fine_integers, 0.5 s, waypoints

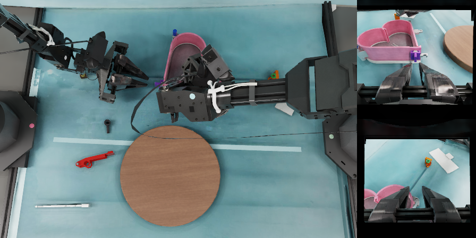R 132 -110 90, 48 -72 -49, -83 -55 -1, 27. L 135 101 49, -15 -96 -25, -99 16 0, 14. Camera -184 37 815, 27 -3 -96, 2 -100 4
13233,-11036,9044,20857,-11247,12214,2723,13499,10091,4889,12597,-14798,9795,1373

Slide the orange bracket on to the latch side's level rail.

16917,-21637,6054,17923,-17216,7618,2646,13497,10077,4869,12599,-14796,9791,1313
